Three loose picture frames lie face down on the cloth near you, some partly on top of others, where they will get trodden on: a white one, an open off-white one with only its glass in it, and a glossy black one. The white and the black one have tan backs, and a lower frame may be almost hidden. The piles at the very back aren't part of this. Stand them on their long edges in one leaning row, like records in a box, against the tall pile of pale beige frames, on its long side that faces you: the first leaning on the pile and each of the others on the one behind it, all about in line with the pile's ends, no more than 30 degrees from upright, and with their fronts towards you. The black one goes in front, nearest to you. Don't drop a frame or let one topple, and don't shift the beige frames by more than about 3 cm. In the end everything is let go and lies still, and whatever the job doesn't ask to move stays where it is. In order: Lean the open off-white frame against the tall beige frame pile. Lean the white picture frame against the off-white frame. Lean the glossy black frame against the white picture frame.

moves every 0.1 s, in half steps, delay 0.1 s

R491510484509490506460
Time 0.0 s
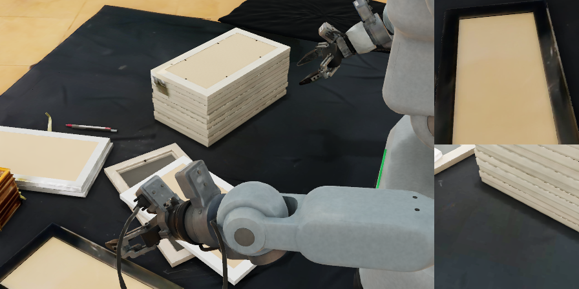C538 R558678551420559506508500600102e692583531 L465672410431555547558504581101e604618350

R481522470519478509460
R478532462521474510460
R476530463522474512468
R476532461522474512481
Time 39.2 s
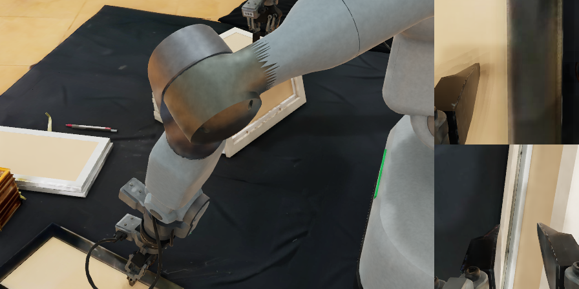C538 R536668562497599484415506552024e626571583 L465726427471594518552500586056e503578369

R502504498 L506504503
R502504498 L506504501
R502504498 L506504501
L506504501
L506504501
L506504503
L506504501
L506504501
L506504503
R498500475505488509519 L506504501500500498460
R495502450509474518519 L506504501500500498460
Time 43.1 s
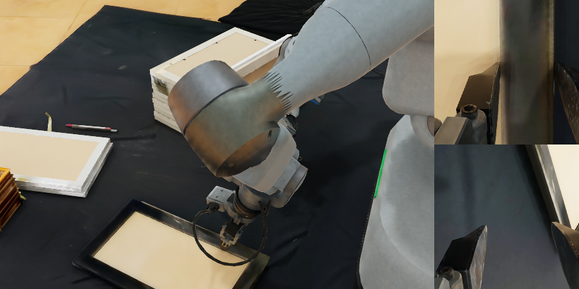C538 R518701484446569452441428463041e619601569 L511722445475594524551492586032e509587366

R477542468489474516500 L548488527507502497490
R478550466487472516500 L546486526507502497490
R475546481489474514500 L539488521505500497490
R484534499495486507500 L522492514
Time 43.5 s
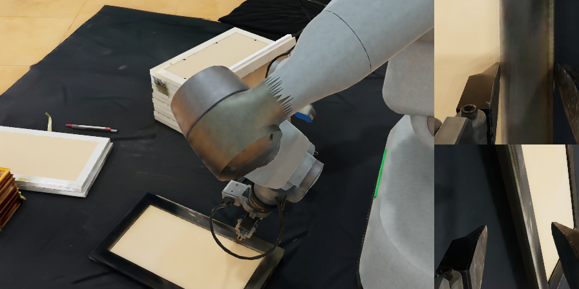C538 R515709475450557435459418461041e611608563 L520721449477594527551489585032e509589367

R483530503495486507500 L510496510
R485524491490480510500 L505496507
R481526495490484508500 L503496507
R484524501495490507500 L503496507
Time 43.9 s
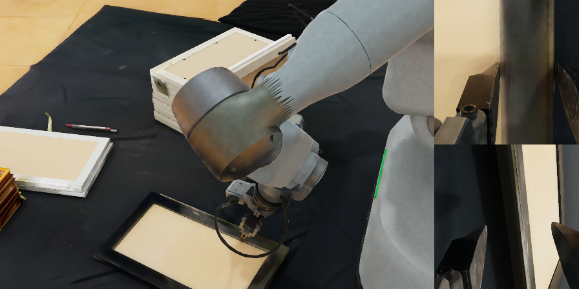C538 R513713471455549425469413462041e604612558 L522720449477594527551488585032e509590368

R487522504497492504500 L505496507
R490518500498492502500 L505496507
R487514502497494504500 L503496507
R490512500497494504500 L503496507
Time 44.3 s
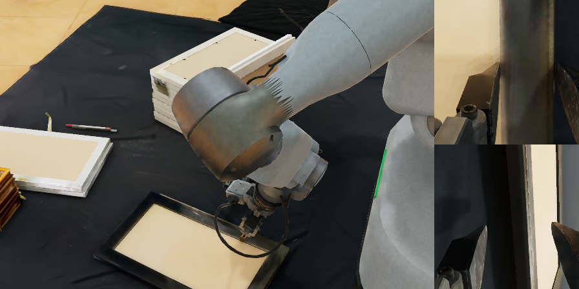C538 R511717470459544420475410464041e597615552 L522720449477594527551488585032e509590368

R492514501497494504500 L503496507
R489510502498496502500 L503496507
R493506505 L505496507
R495502507 L503498507
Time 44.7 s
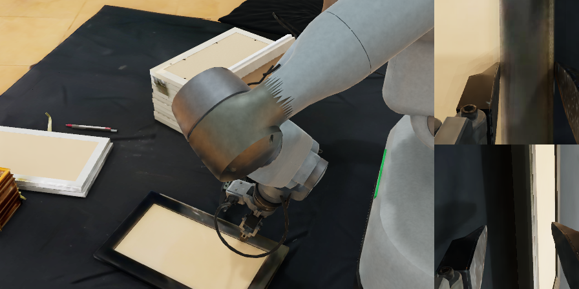C538 R510719469461540417478409465041e592617548 L522720450477594527551488585032e509590368

R497500506 L501498504
R497500506 L501498504
R495498503 L501498504
R495498503 L501498504
R495498503 L501498504
R497498504 L501498504
R497498504
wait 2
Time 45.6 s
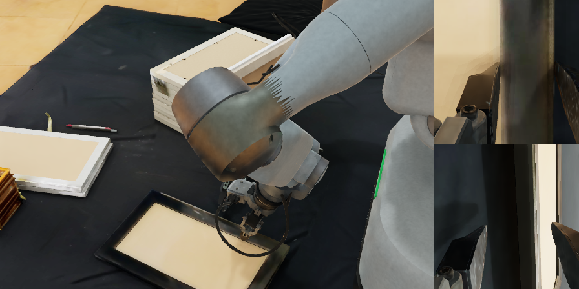C538 R509719469461541417478409465041e591617547 L522720450477593527551487585032e509590368

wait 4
R493506482
R488510465
R491506472
R492506476
R491510480
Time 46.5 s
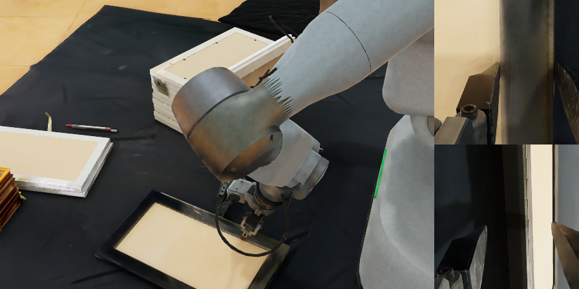C538 R507720464462541417479409465041e589618544 L522720450477593527551487585032e509590368

R490506474
R495502483
R494504491e485498493
R494504489e483498491
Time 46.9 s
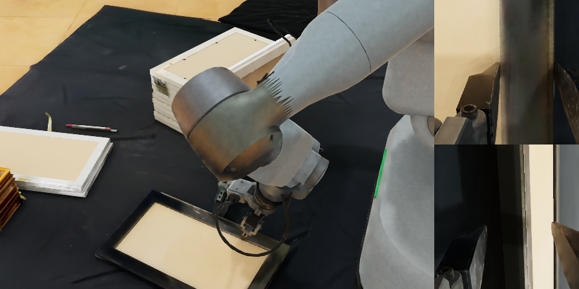C538 R506720461462541417478409465041e588619542 L522720450477593527551487585032e509590368

R495504485
R490500486
R490502488
R492502488
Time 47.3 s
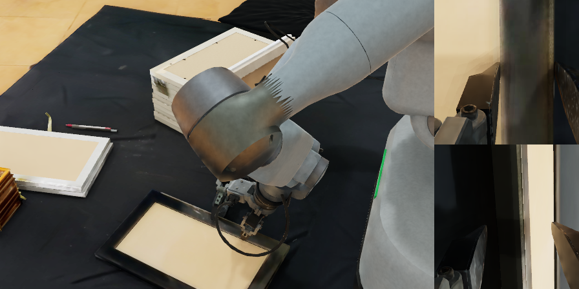C538 R505721458462541417478409465041e586619541 L522720450477593527551487585032e509590368

R493500493
R496500499
hold
hold
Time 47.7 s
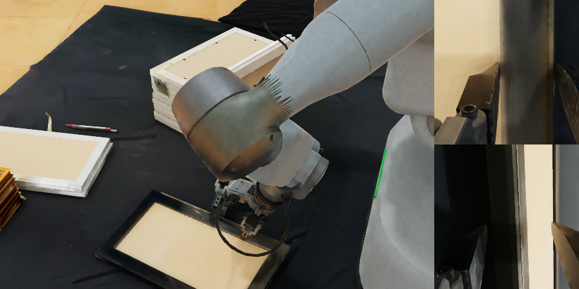C538 R504721457462541417478409465041e585619540 L522720450477593528551487585032e509590368

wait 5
R498500498500498500460 L500500500500500500525
R497500495500498500460 L500500500500500500525
R499500496500500500470 L501472492502500498522
R501498496500500502479 L503446480500500498507
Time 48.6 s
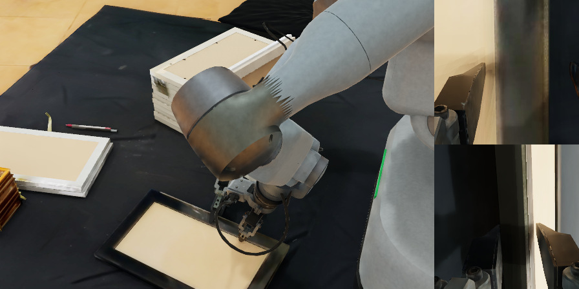C538 R504721457462541417478409465022e585619539 L522719451478593528551487585052e509589367

R503498496500500500479 L506434477500500498500
R502500498500500500479 L499432484
L489432482501502496500e514456444
L483434483e518458442
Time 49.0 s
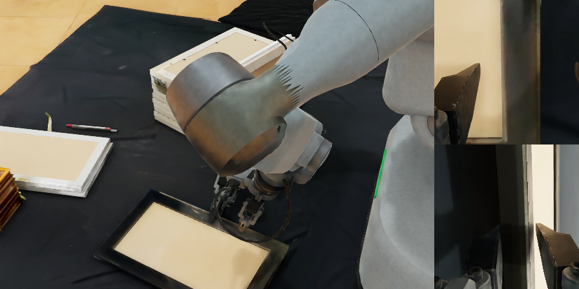C538 R503721457462541417479409465022e585619540 L522706447479593529552485584055e510580359

R501462494 L464424484502498498500
R499424492e515464564 L452414483
R493396484503498496490e515450576 L431414486502500498500
R490392478509496494482 L425420489
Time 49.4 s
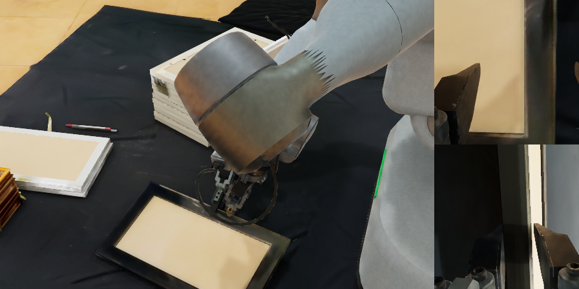C538 R504714457462544419476410463019e587615547 L514690443481594530551483584055e513569347

R490390474518496491483 L411430486502498500500e528460456
R492396476525498486485 L409436488e529470462
R493408481522498488486 L411452486502498500500
R497422483518496493487 L419464490
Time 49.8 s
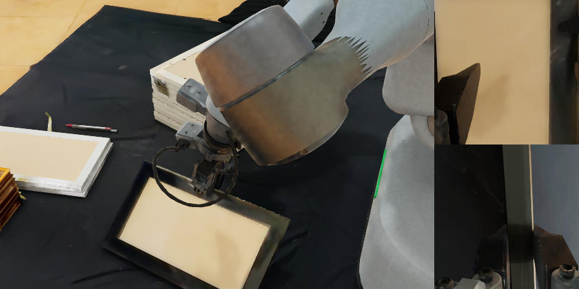C538 R503697456468561427467421449014e588605558 L499676442483593532552481583055e518561339

R496434487513498494490 L431474486
R492448486507498497490 L455484490
R492466488 L461490491
R493482493 L467494490498498498500
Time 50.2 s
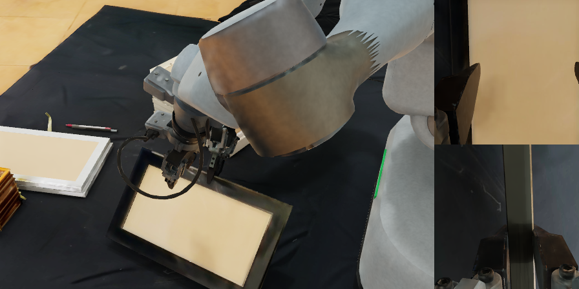C538 R503689455472569433464428441014e586601561 L488671441482593532552481584055e519558338

R495488493 L463492489
R495488493 L469494492
R495488493 L475496493
R495488493 L481498495
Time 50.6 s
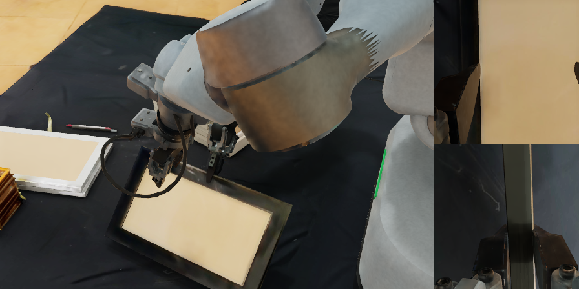C538 R503688455472569433464428441014e585600561 L482669440483593532551481584055e518557338

R495490495 L483498495
R497492495 L485498493
R498496498 L483498493500500498500
R498496498 L485498493e493484505
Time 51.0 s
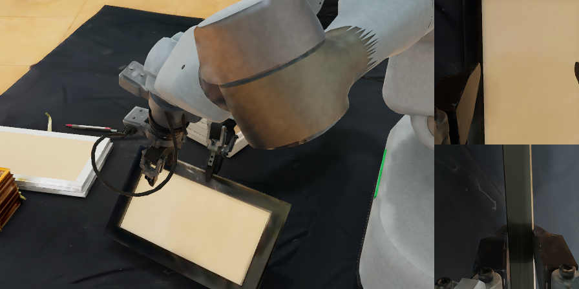C538 R502687455471569433464428441014e585600561 L479668440483593532551480584055e518557339

R498496498 L487500492e493484505
L495502493
L499506494
L499504496
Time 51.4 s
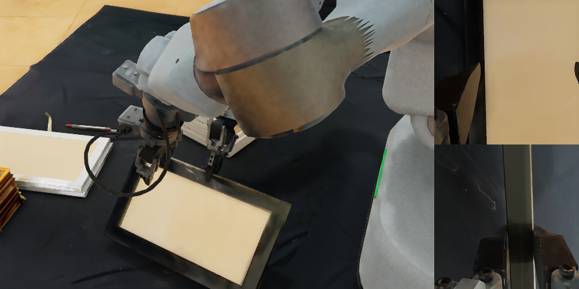C538 R502687455471569433464428441014e585600561 L477667440484593532551480584055e517555339

L499504494
L499504494
L499504494
L499504494
L499504494
L499504496
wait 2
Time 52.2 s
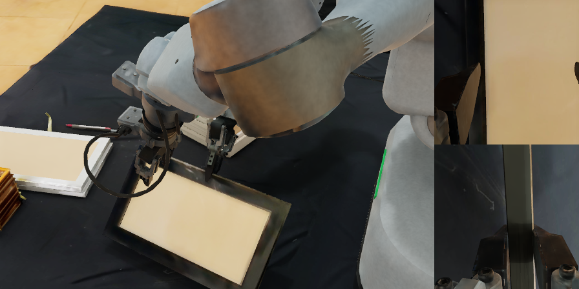C538 R502687454471568433464427441014e585600562 L477668439484593532551480584055e517555339

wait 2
R527492507509508494490
R556482516519516487490
R553478509514512490490
R554478507512512490490
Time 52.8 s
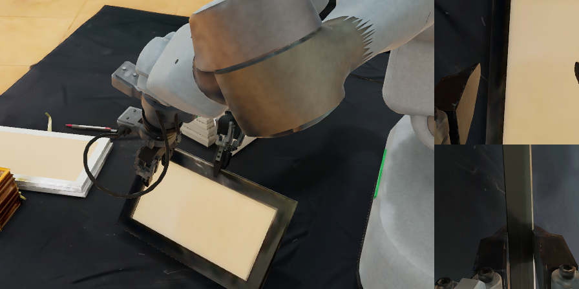C538 R508685457471575441456434439014e588599564 L477668439484593532551480584055e517555339

R562480517519518485490
R552486513514512488490 Le495486505
R553482509512512490490 L495498507e488486512
R563484523517518485490 L483494515
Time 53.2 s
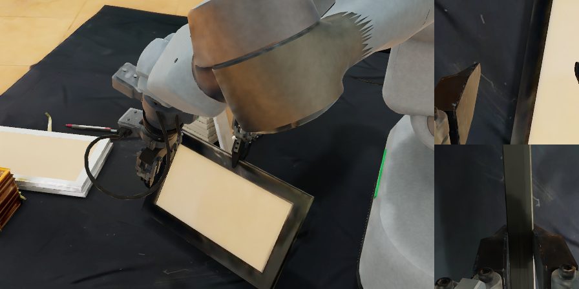C538 R517680460471583452445445438014e591597567 L477668439484593532551480584055e516554340

R551490519513512486490 L483494513
R550488515511512486490e512506500 L483496513
R557486532517520483490e512506500 L483494517
R543490522510514488490 L485494514
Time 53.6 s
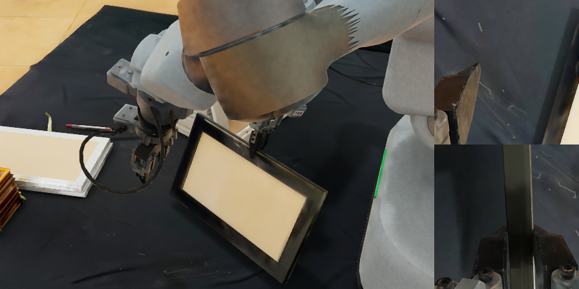C538 R528678465476590465432458440014e593596568 L475668442484593532551480584055e514553343

R543490520510512488490 L481494513e485486518
R552490538515522482490 L481494517e482484523
R540494525511514486490 L483494513
R538492527509514485490 L484494511
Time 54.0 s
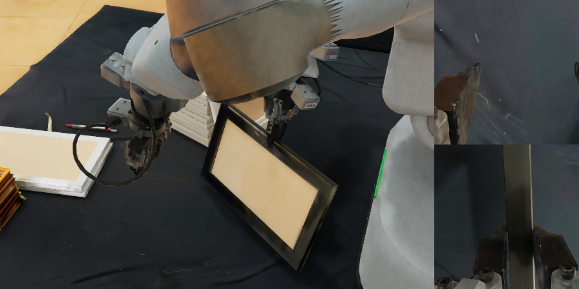C538 R537675470482595475421471446014e594596568 L472666445484593532551480584055e511551347

R547490547513522482490 L481496517
R534494535508514487490 L485496514
R530496536506516487490 L483494513
R540496552509524481490 L483492517e484484524
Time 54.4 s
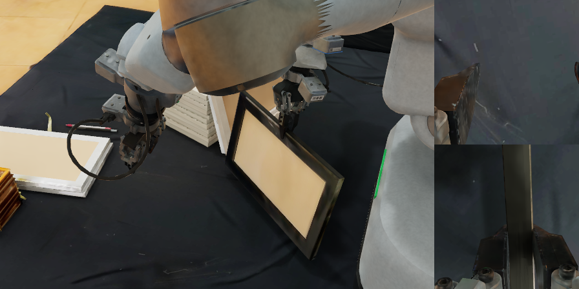C538 R544673476489598482413482455014e595595569 L469666447484593532551480584055e509551349

R531500542509516485490 L485492516e486480520
R525500543506516487490 L483494513
R530498558507526481490 L481496515
R526502549507520485490 L486496512
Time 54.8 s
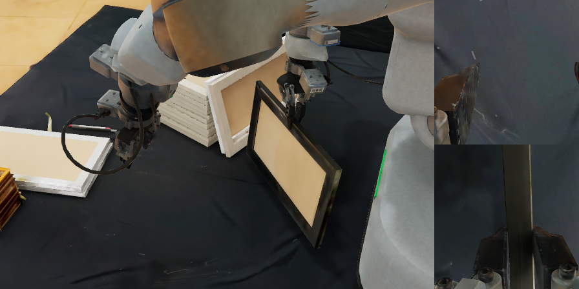C538 R550672484497599487406493467014e598592572 L466665450484593532551480584055e506549353

R518504550506518489490 L483494513
R523504565505524485490e531476520 L483494517
R522506557505522485490e530482515 L485492516e488482520
R512506559504522489490 L485494514e488480520
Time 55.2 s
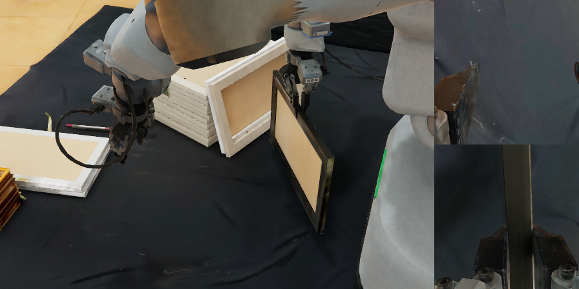C538 R554672494505599489402503481014e603589575 L464665453484593532551480584055e504548356

R512508567502526486490 L481494513
R517510566504522487490 L484496511
R511510563504522489490 L485494514
R510510569500526488490 L485494516
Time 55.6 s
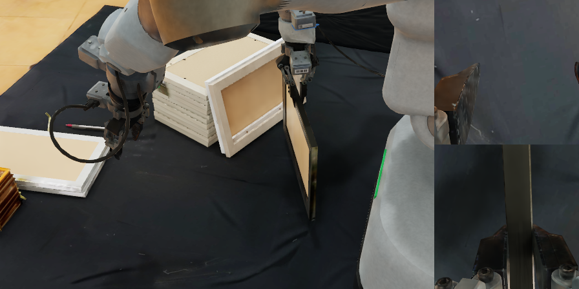C538 R554672504509599490401509494014e609586577 L461664455484593532551480584055e503546359

R510512571502526488490 L485494516e490484523
R504510572502524490490 L485494514e490482523
R504510572500526490490e524466514 L483494513
R503512576501526492490e520462514 L483496513
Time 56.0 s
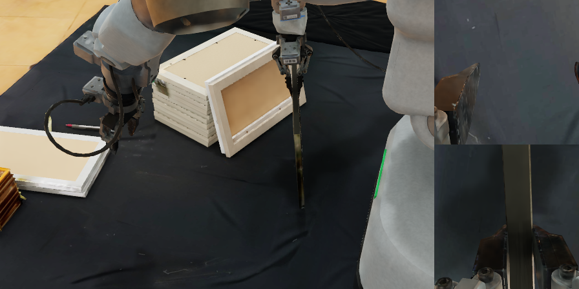C538 R554673517514598486402516513014e616582579 L459663459484593532551480584055e501544363

R498510581503526492490 L490496508
R496508579501526492490 L495498503
R495508576501526494490 Le496482509
R494508578501526494490 Le496478511
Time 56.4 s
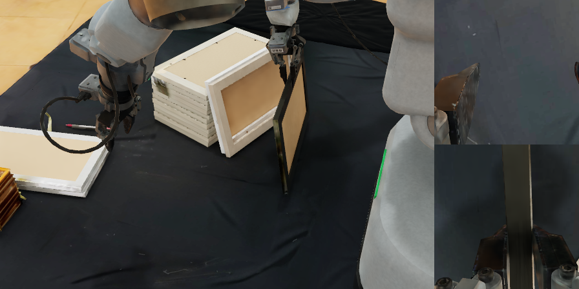C538 R552674531514598484406518530014e620576581 L457663460484593532551480584055e500544365

R497508577499528494490 L498498500
R497508575499528494490 L498498500
R494508578501526494490e505478505
R492506578501526496490e503478507
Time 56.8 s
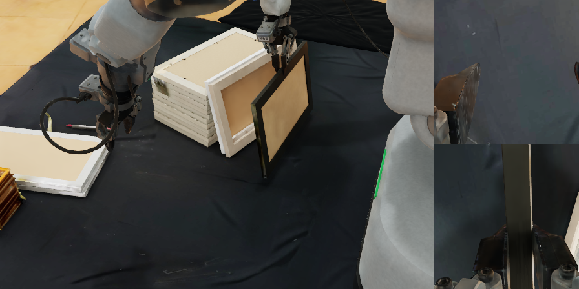C538 R548675545512597480414520546014e622574582 L457663460484593532551480584055e499541367

R494504578501526496490 Le498484510
R493504572499524494490 Le498482512
R493504560497520495490
R491504549499518496490
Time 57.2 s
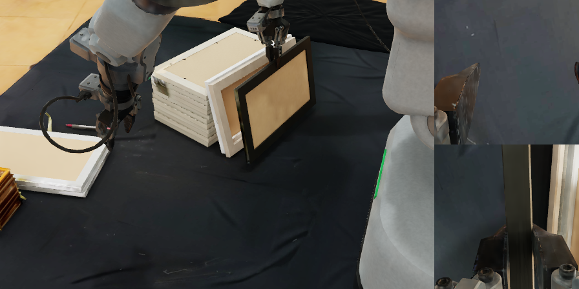C538 R545676559510597478423522559014e622572583 L457663460484593532551480584055e499540368

R497504538499514496490
R498508524499506496490e485490503
R499512518e483490503
R499514516 Le498484510
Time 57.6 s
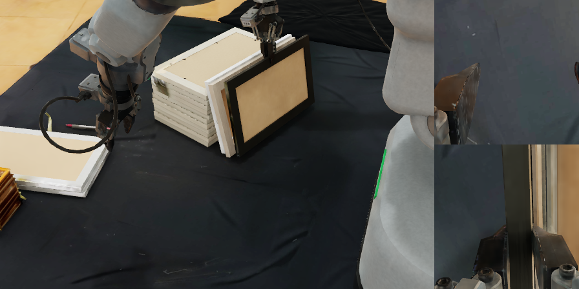C538 R542677564509597476427523564014e620572583 L457663460484593532551480584055e499539368

R501514514 Le498482512
R504512513
R504512511
R506510511
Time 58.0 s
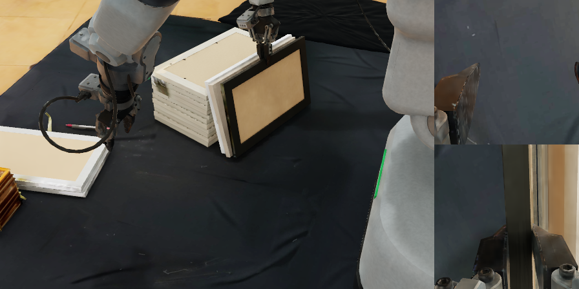C538 R540679566509597476427523564014e617572583 L457663460484593532551480584055e499537370

R509510508e493488503
R511510504e495484503
R513506504 Le499490506
R513504506 Le499490506
